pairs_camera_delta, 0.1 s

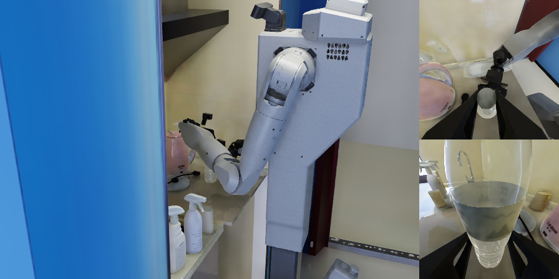R 4 128 2203, -76 41 -50, -63 -26 73, 58. L 7 -5 2159, 50 22 84, 82 20 -54, 31. Camera 984, 0 -94 -34

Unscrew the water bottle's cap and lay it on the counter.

R: position x=-1 y=+1 z=-1 rotation rx=+0.0 ry=+8.1 rz=+3.0 grip=-40 | L: position x=+0 y=+2 z=+1 rotation rx=-0.1 ry=-7.9 rz=-3.3 grip=-31
